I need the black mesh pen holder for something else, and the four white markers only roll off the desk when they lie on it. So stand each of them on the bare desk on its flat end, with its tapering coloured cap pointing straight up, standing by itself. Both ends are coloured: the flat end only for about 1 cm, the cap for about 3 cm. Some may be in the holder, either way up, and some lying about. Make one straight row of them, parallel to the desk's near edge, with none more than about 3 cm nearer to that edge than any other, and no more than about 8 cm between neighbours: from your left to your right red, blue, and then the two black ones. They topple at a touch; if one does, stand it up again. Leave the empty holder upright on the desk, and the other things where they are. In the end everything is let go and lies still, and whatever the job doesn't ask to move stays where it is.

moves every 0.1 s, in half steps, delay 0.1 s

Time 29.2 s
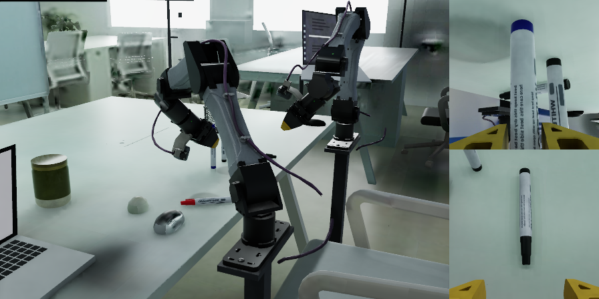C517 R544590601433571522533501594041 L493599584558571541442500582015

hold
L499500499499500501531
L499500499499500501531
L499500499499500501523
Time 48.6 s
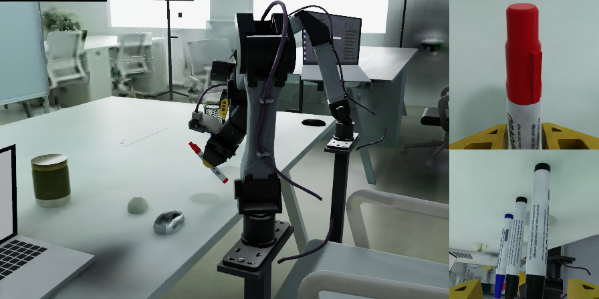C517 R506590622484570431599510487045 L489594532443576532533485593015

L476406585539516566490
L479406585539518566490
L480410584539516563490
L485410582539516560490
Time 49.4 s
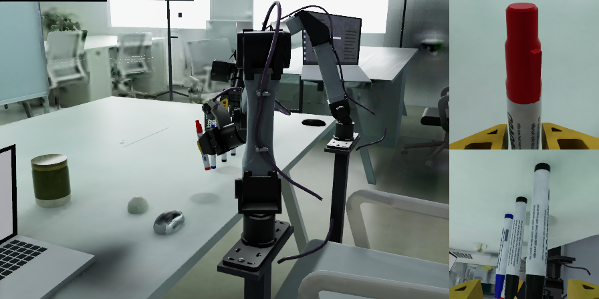C517 R506590622484570431599510487045 L485588549426537556560499580015

L492422598542506532490
L492424592540502522490
L494438584541500515490
L493456571543498508490
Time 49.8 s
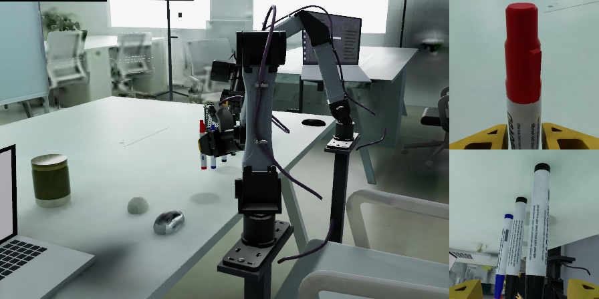C517 R506590622484570431599510487045 L485590559426527562565507575015

L494482558538498506490
L495488545535496504490
L498474540537498502490
L498454537540498502490
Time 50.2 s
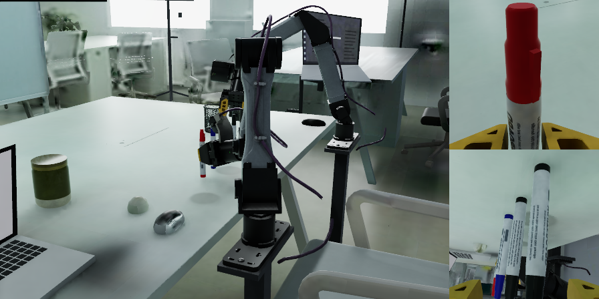C517 R506590622484570431599510487045 L484599563426525562565508575015

L499452535535498504490
L498460531528498502490
L499466530526498502490
L499472527521498501490
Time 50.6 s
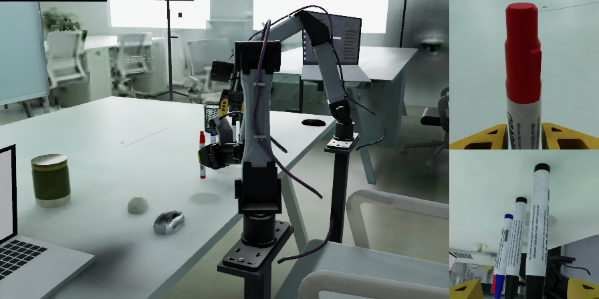C517 R506590622484570431599510487045 L484600564425522563565505576015

L499474524518498501490
L500480523516498501490
L499486521513498501490
L500492520513498501490
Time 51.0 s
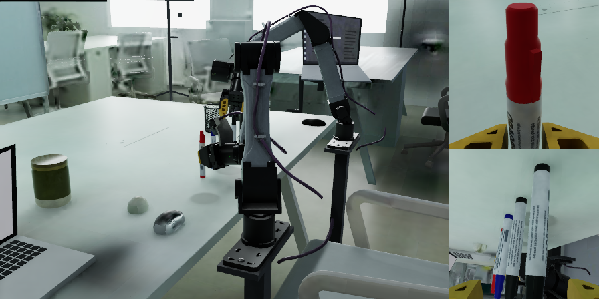C517 R506590622484570431599510487045 L484600565425521563565504576015

L502492518510500501490
L500492517510500501490
L502492516507500501490
L502492516508500500490
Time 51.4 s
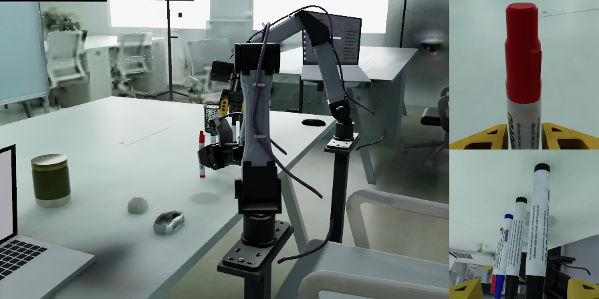C517 R506590622484570431599510487045 L484600565425519563564503576015

L502492516507500501490
L502492516507500501490
L503492514506500500490
L502492510
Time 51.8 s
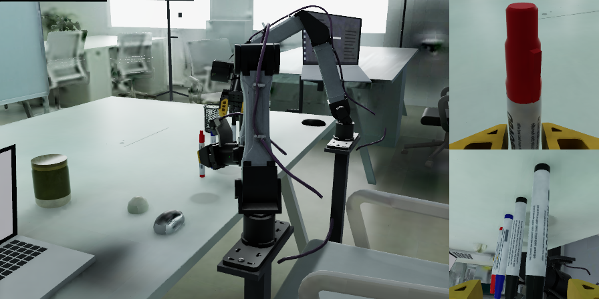C517 R506590622484570431599510487045 L483600566424518563564502577015

L503494506
L503494506
L503494506
L501494504
L500494503
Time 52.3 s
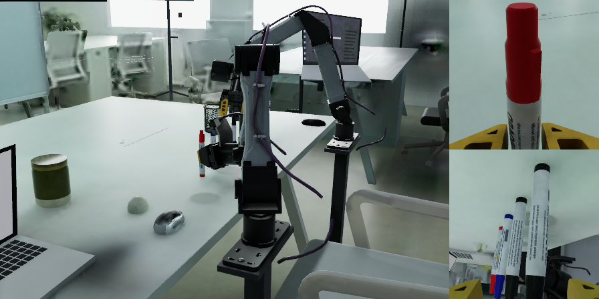C517 R506590622484570431599510487045 L483600567424518563564502577015

L500494503
L501494501
L501494501
L500494503
L500494503
L500494503
L500494500
L500494500
L500496500
L500496500
L500494500503500500531
L500494500503500500531
L500496500503500500522
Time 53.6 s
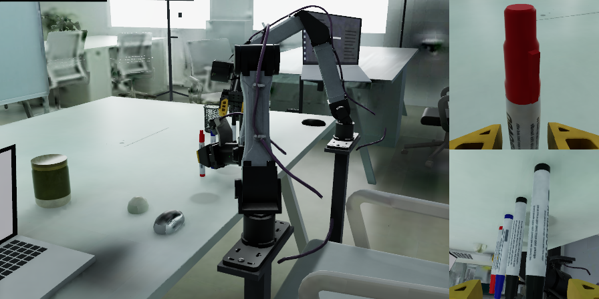C517 R506590622484570431599510487045 L483600567425518563564501577033

L500496500
L500496500
L500496500
L504494496
L510492493503502500500
L518488484501504501500
L525484477500506500500
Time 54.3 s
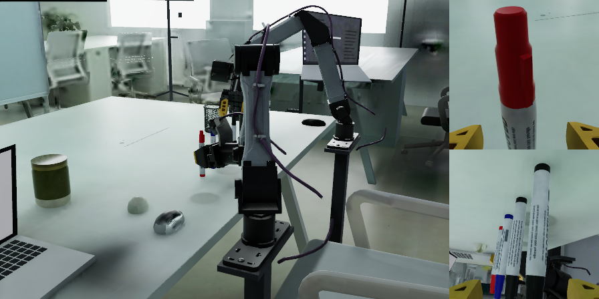C517 R506590622484570431599510487045 L484600567425518563564501576044

L536478465501510501500
L538470464503510500500
L529476470503508500500
L525478474503506500500
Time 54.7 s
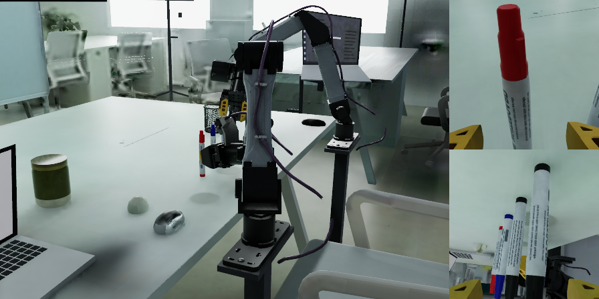C517 R506590622484570431599510487045 L489598563428519567568502573044

L521484476
L521488473
L518488476500502500500
L512490473
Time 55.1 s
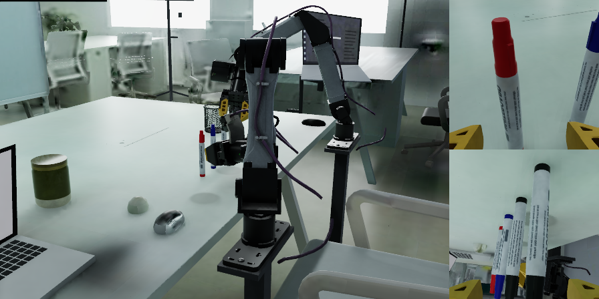C517 R506590622484570431599510487045 L493596562431518570571501571044

L509492470
L511494472
L508498472496498501500
L501502473494496503500
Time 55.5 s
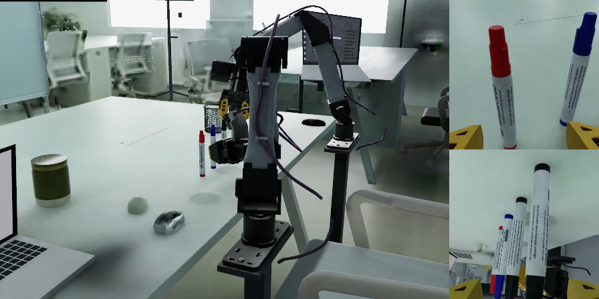C517 R506590622484570431599510487045 L495594561432517571572499569044

L497504475494494503500
L495504479494494503500
L495502479494494503500
L495502479494496503500
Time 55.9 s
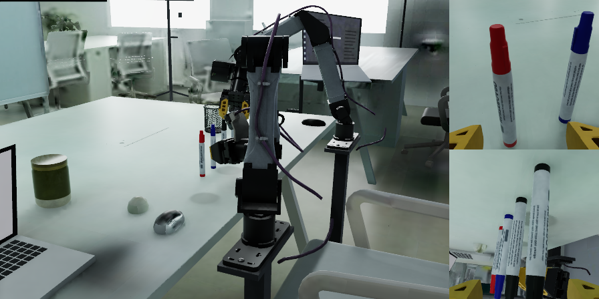C517 R506590622484570431599510487045 L496594560432517571572499569044

L495504479494496503500
L497502483494496503500
L497502492
L499502496
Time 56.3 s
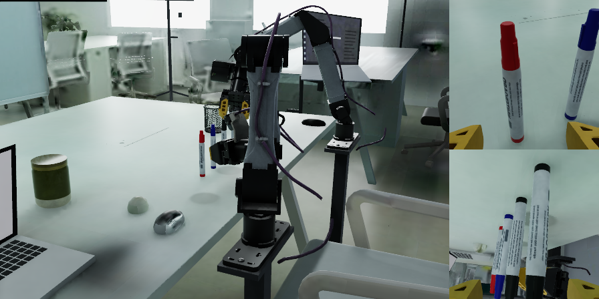C517 R506590622484570431599510487045 L495594558431518570571500570044

L500502497
hold
hold
hold
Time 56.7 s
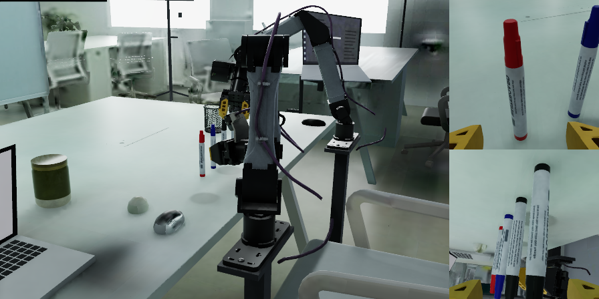C517 R506590622484570431599510487045 L495594558430518569571501571044

hold
hold
hold
hold
